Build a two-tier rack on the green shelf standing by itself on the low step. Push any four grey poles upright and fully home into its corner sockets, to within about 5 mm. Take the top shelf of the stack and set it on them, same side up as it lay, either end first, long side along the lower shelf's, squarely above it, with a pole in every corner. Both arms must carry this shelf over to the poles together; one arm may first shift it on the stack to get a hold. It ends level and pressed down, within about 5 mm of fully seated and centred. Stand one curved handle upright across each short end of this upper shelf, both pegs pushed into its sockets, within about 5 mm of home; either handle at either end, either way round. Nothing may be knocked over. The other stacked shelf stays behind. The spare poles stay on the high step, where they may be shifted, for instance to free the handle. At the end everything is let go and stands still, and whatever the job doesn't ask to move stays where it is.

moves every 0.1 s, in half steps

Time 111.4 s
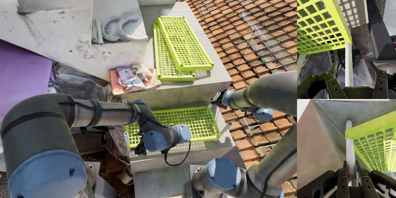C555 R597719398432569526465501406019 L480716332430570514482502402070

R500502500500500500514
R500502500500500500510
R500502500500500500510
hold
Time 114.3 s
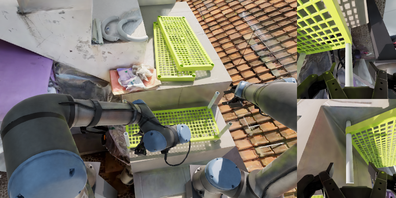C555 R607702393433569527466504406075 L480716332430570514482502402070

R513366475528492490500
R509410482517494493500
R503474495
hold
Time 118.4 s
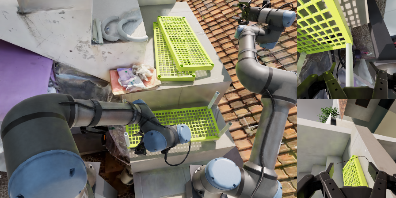C555 R631644517440527576532594491075 L481715333430570516481504402070

L560464584545502501500
L591442618564502498500
L618426632579506492500
L638412633583508487500
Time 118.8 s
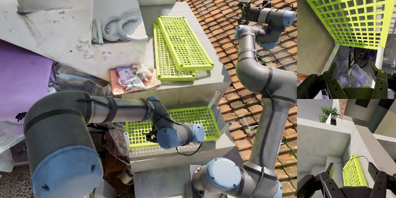C555 R631644517440527576532594491075 L498704354433559544480543412070

L644406621584510481500
L638408599575508478500
L614424571560508480500
L577450543539506486500
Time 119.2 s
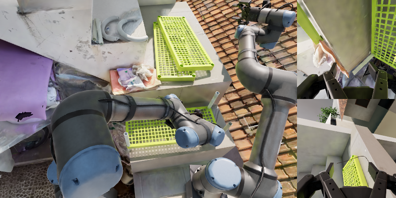C555 R631644517440527576532594491075 L521689371442541570484579440070

L535478519519504494500
L510496503
hold
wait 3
L500496504501500503500
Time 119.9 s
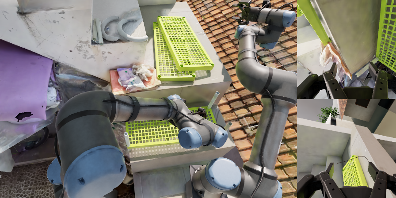C555 R631644517440527576532594491075 L523687372443538573484582445070

L498480517508502506500
L499458536519504512500
L503438554529508518500
L515422567535514523500
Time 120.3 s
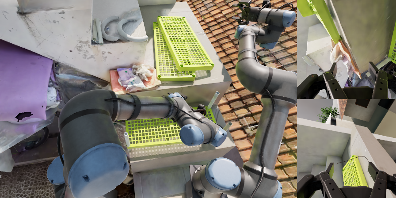C555 R631644517440527576532594491075 L523681377443527577478586453070

L531414575539522525500
L548412580539528525500
L567418578535536523500
L583428575531540523500
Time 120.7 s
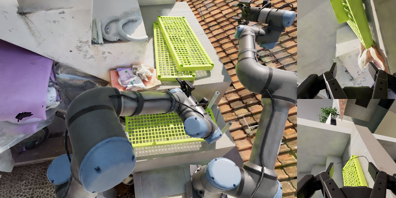C555 R631644517440527576532594491075 L533664393458496591456588483070

L596444566526544520500
L599462557518544516500
L596478546511544513500
L583492535506538510500
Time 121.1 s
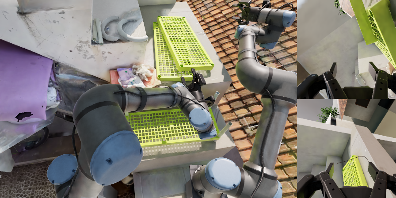C555 R631644517440527576532594491075 L548658402482483597447584505070

L564500525503530506500
L541502512501518503500
L517500507499508502500
L505500503
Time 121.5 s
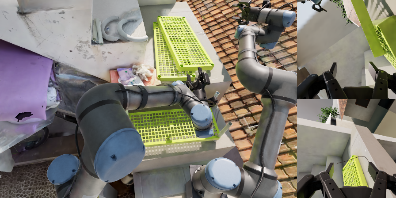C555 R631644517440527576532594491075 L557658405497482598445583513070

hold
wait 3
L503500504500502500500
L509500509497504496500
L522502518495506493500
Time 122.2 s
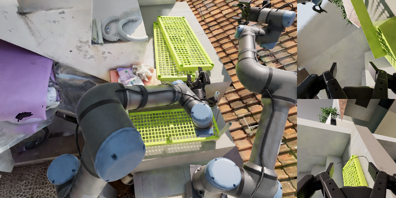C555 R631644517440527576532594491075 L558658406498483599446583513070

L533506528492510489500
L541510538490512488500
L546514542485516485500
L548516546482516482500
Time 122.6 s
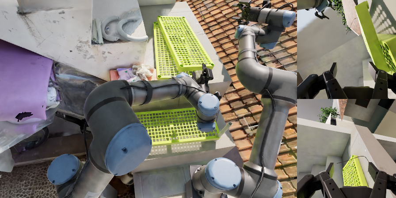C555 R631644517440527576532594491075 L566660412505490599454588511070

L547522547477516479500
L545526548474514477500
L540528544469512477500
L533530540468510474500
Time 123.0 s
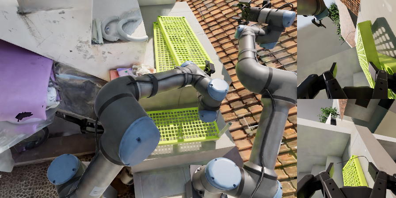C555 R631644517440527576532594491075 L574664421513506599468595499070

L527532535466506475500
L520534531466504475500
L513530523466500478500
L507528517468498479500
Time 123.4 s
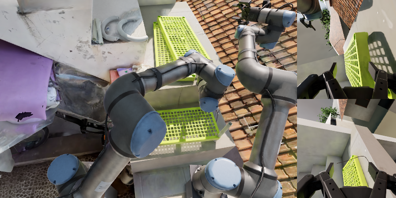C555 R631644517440527576532594491075 L577670426518524595482596479070

L503524511472496481500
L501522507475496482500
L498516504481496488500
L498510504488498493500
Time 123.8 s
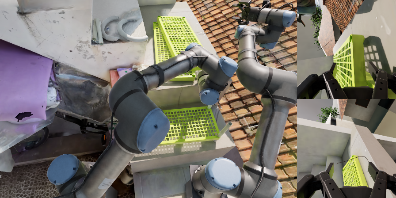C555 R631644517440527576532594491075 L577674427518536591492593465070

L499504502
hold
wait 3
L502504510
L502508522
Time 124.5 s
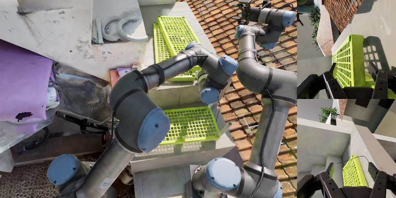C555 R631644517440527576532594491075 L577674428518538591492593463070

L505512530
L503512529
L505510525
L501508523
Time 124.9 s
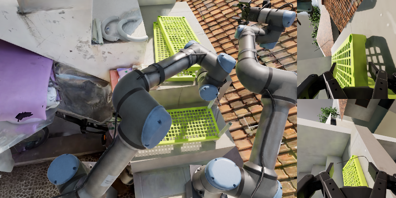C555 R631644517440527576532594491075 L578676432518538591492593463070

L503508520
L501508519
L502506513
L502494505512500502490
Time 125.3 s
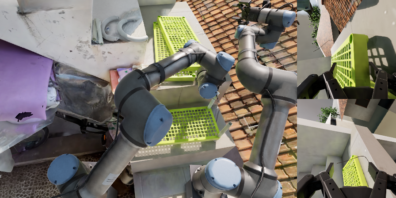C555 R631644517440527576532594491075 L578677436518538591492593463070

L502484496524502506490
L502474492532502508479
L503468490532502508487
L503466490527502505480
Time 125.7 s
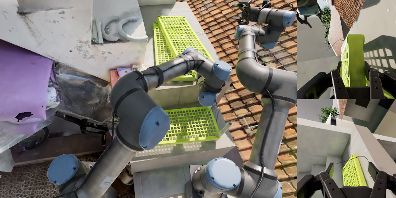C555 R631644517440527576532594491075 L579674435518521596488597481048

L501464489522502505491
L501474494511502501460
L500486496504500500460
L501494498500500500461
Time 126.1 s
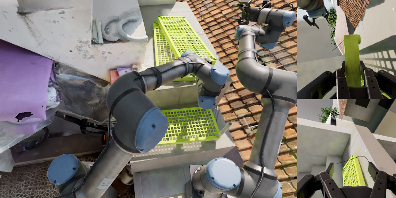C555 R631644517440527576532594491075 L579671434519515597487598488032

L500494500500500500468
L500496500500500500468
L500496500500500500468
hold
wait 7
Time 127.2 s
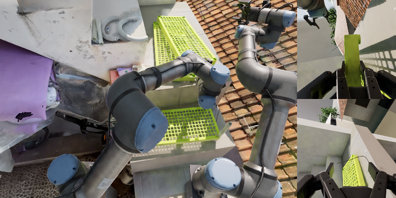C555 R631644517440527576532594491075 L579670434519515597486598488032

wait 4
L491496495502502496490
L480492492502504492490
L472490490502506488490
L471490491502506488490
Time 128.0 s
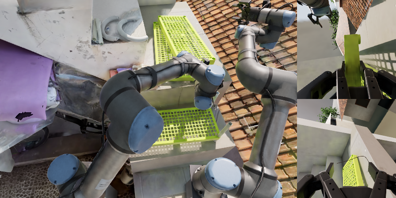C555 R631644517440527576532594491075 L576668433521513597490599489032

L471492491501506489490
L470492489501506489490
L470492489501506489490
L480496492502504492490
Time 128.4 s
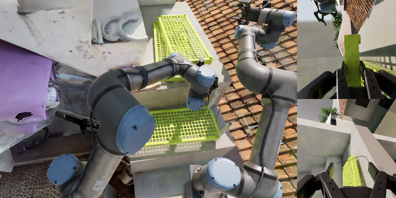C555 R631644517440527576532594491075 L571666431526510596497600491032

L480496494501504494490
L479494493500504491490
L469492490501504489490
L469494490502504488490
